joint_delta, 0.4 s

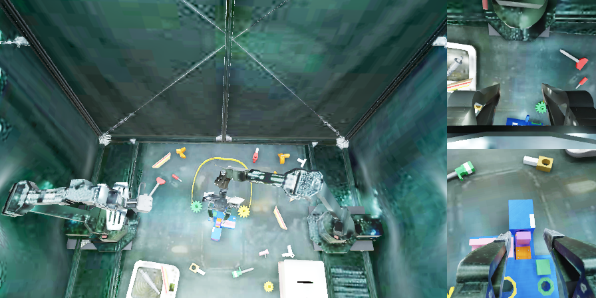R joints -22 35 -7 54 78 -121, 19 21 85, -77 18 -61, 20 98 3, 33. L joints -3 -44 27 1 102 -4, 2 336 273, 1 -8 -100, 100 2 1, 52. Camera -226 20 1231, 44 -2 -90, 1 -100 2

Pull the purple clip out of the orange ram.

R510513503502493495499
